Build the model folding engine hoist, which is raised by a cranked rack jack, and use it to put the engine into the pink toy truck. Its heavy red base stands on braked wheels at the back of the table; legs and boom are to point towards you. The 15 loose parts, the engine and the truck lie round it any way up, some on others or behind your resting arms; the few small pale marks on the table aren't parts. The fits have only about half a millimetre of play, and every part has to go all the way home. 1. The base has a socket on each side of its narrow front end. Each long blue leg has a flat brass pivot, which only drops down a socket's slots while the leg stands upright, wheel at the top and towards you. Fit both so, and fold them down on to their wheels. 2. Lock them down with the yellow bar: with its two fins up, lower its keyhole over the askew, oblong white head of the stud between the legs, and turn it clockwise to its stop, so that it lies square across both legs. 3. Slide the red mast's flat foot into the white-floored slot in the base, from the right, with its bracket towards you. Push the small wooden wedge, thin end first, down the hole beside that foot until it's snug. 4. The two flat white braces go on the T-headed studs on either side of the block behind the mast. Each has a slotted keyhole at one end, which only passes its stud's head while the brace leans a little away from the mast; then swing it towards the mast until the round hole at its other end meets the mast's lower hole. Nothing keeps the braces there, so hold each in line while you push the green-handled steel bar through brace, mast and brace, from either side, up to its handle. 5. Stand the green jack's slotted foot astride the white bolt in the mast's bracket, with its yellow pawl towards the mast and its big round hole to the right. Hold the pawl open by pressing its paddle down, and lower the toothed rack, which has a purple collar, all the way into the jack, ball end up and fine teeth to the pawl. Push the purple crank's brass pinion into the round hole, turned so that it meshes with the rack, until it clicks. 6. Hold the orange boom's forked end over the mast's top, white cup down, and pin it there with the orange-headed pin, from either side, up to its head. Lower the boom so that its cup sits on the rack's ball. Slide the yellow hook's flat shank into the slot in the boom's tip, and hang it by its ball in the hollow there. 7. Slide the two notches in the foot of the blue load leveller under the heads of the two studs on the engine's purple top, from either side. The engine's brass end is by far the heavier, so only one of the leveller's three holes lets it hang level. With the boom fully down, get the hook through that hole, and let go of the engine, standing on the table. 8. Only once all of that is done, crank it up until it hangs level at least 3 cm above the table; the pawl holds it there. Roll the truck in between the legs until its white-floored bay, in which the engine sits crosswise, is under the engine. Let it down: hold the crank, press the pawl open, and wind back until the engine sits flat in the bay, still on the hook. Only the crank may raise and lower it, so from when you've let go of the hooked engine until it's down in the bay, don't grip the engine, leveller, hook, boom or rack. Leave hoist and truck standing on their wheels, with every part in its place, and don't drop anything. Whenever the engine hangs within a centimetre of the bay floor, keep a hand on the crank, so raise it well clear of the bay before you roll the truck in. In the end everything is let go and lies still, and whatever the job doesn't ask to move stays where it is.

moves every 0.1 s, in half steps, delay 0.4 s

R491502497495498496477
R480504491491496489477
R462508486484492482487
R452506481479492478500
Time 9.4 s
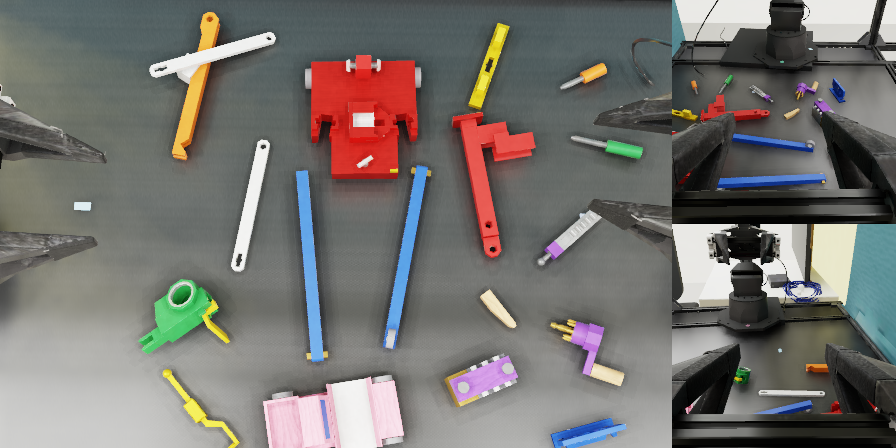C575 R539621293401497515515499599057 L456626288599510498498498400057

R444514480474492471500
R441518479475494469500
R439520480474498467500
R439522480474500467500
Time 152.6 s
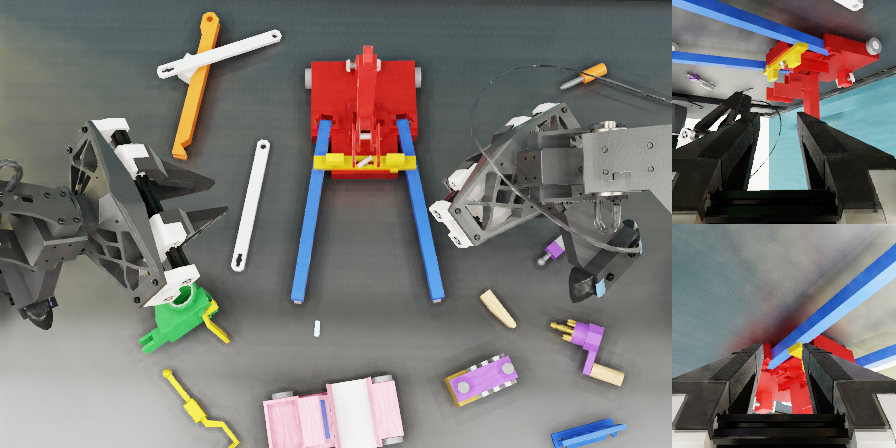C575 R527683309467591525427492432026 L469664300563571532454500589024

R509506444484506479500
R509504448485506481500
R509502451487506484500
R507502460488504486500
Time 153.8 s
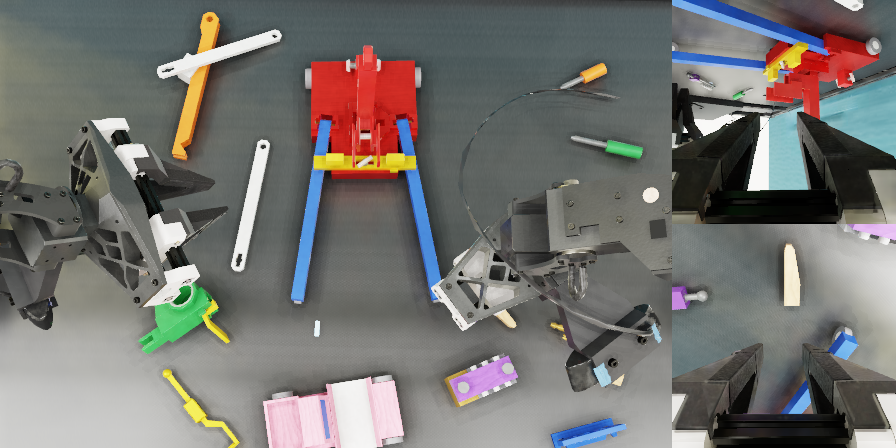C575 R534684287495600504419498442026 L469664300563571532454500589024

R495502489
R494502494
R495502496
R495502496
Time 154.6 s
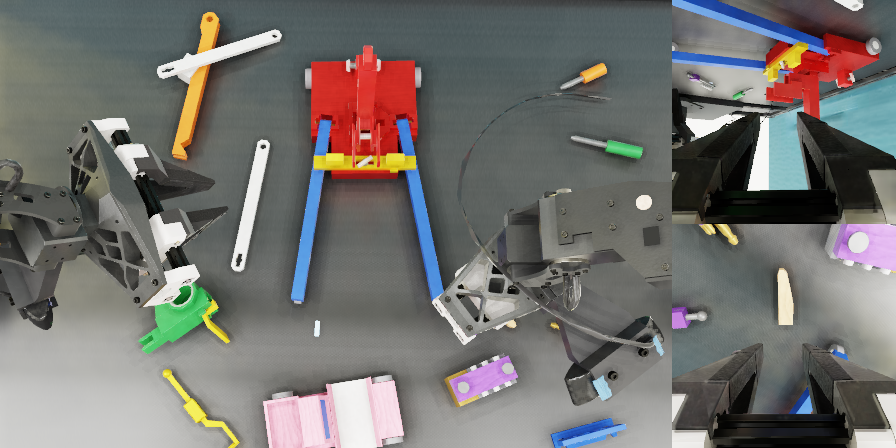C575 R534684283500600500418500442026 L469664300563571532454500589024

hold
hold
hold
R502516499500498500508
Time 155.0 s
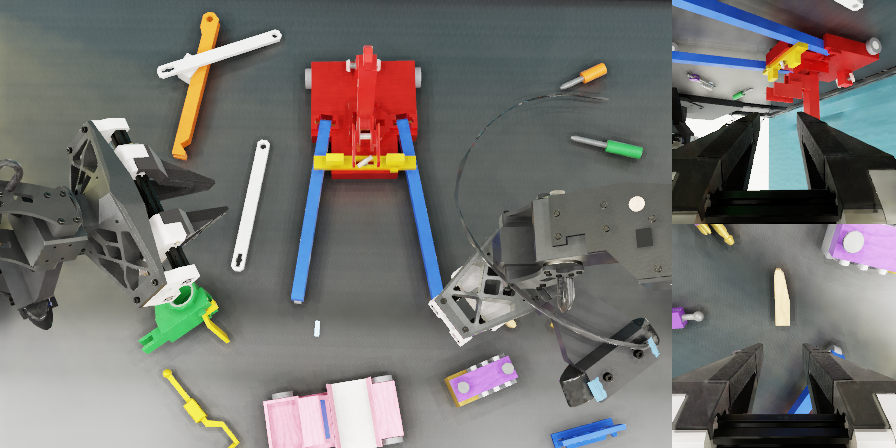C575 R534684283500600500418500442026 L469664300563571532454500589024

R503530498500498500508
R507532500500498500505
R512532500
R513532501
R512532500
R511528502
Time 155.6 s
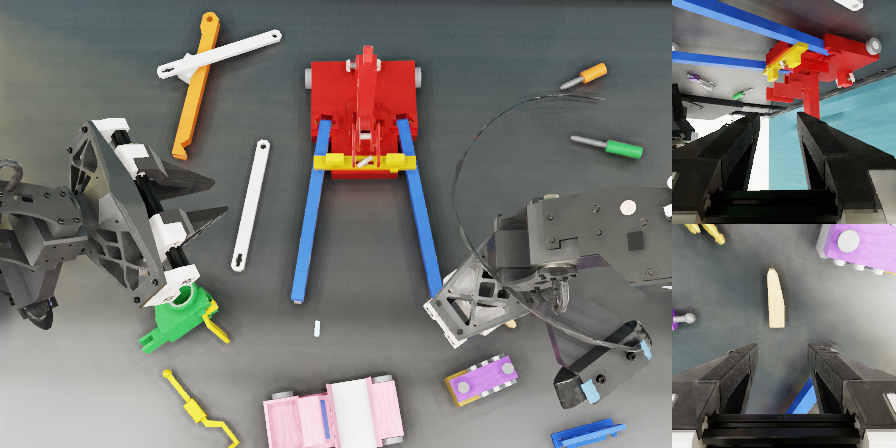C575 R533686283499600500418499442033 L469664300563571532454500589024

R513520501
R516520502
R514522500
R514524500
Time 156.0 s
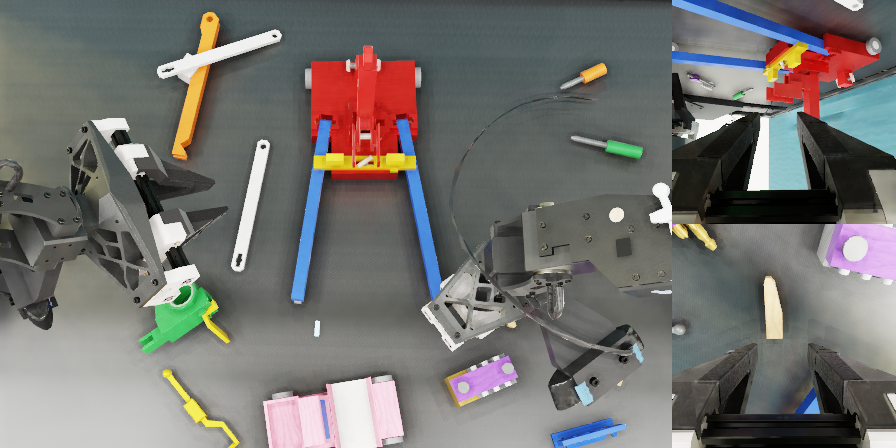C575 R533691283498600500418499442033 L469664300563571532454500589024

R513520501
R514516503
R513512501
R514510500
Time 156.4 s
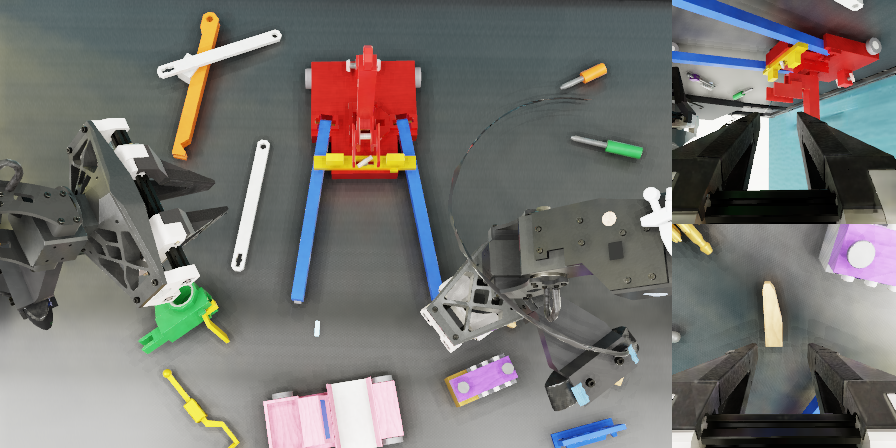C575 R533693282498600500418499442033 L469664300563571532454500589024

R516508502
R516508502
R514508503
R510506501
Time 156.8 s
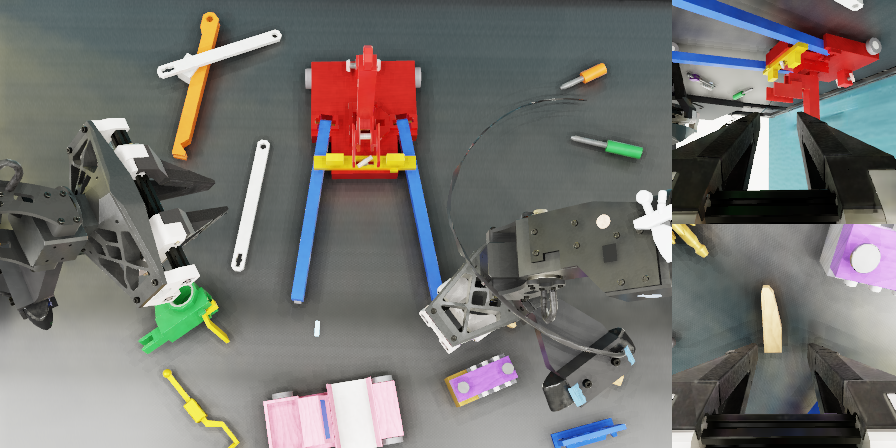C575 R532694282498600500418499442033 L469664300563571532454500589024

R506504501
hold
hold
hold
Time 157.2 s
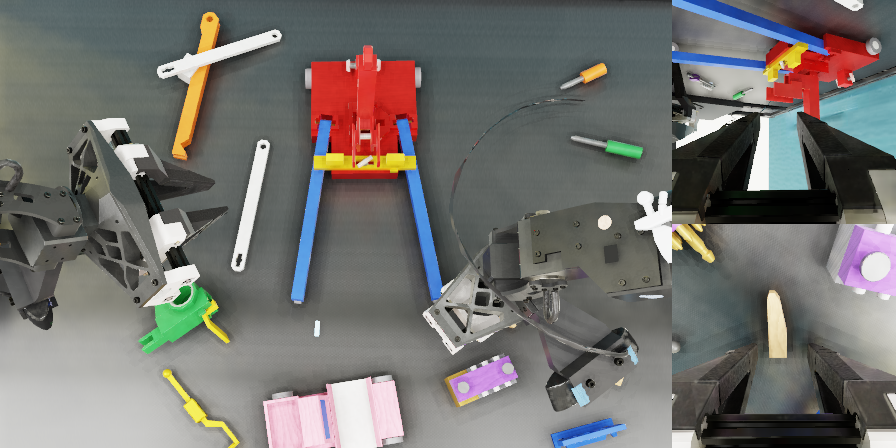C575 R534695282499600500419500442033 L469664300563571532454500589024

R501500502501502497467
R501500502500502500467
R501500502500500500480
R501500502500500500490
R499498503500502500490
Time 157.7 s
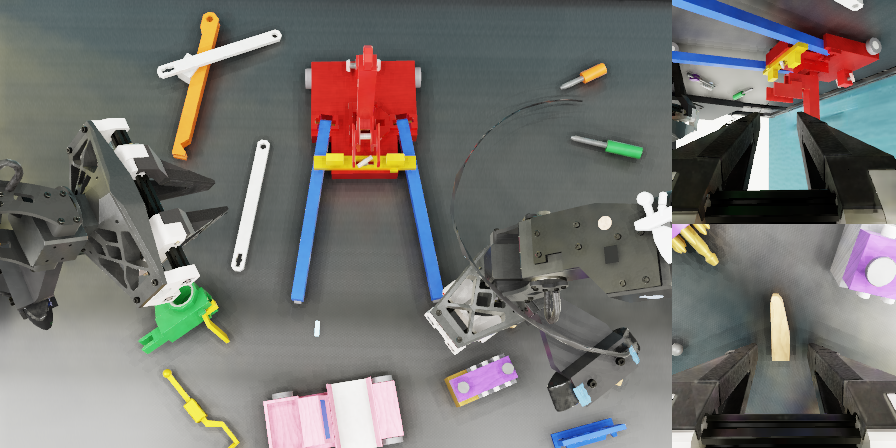C575 R534696282500600500419500441026 L469664300563571532454500589024

R500498500500502500490
hold
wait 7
R497480499 L514486493506502501500
R494458499 L530470488513506501500
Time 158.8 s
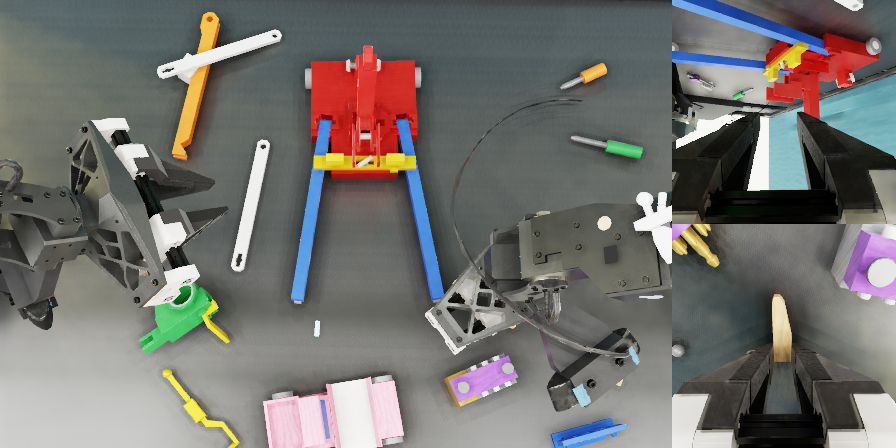C575 R534696282500600500419500442010 L469664300563571532454500589024

R491440497496510501490 L552448473521510503500
R484430494492518503490 L564434463528514506500
R483442489491524501490 L561430455529514507500
R482458488488526500490 L553432453525512505500
R484468487488526500490 L548436452523510506500
R485476491491520501490 L535454465517506503500
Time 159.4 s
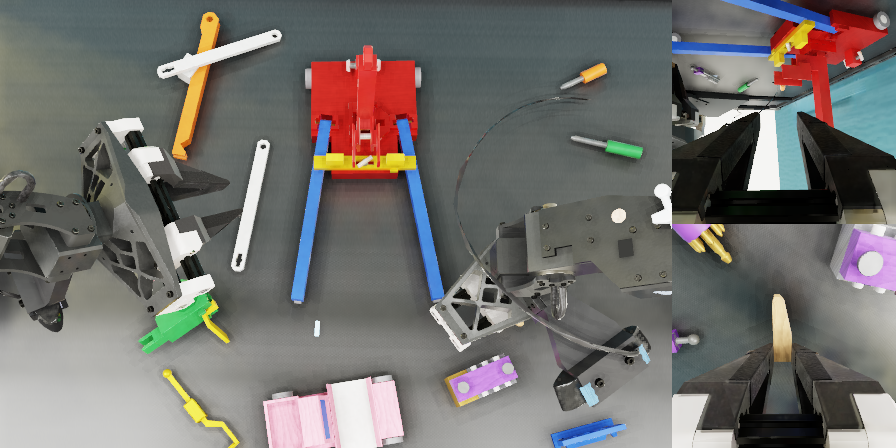C575 R535689282502600499417501444010 L474659297562569536458491590024

R483476489491518501490 L530454461515508505500
R480476487491520501490 L529448453519510507500
R479472485488526500490 L531438441523512509500
R483478489491518501490 L523454454516508506500
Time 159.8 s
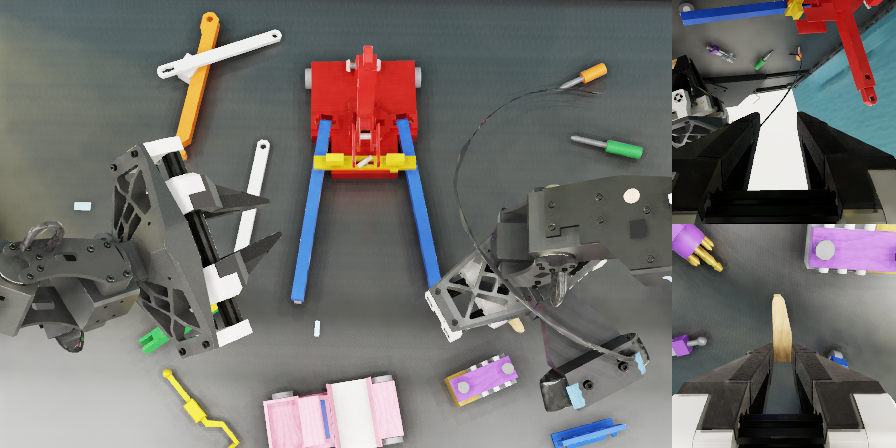C575 R534683280503600493410500457010 L483648290562566542465475590024

R482476490489518502490 L517456453514508507500
R480474487488522500490 L514450448515508509500
R477470484487524499490 L513444432518510512500
R482478488490518499490 L509456448512508507500
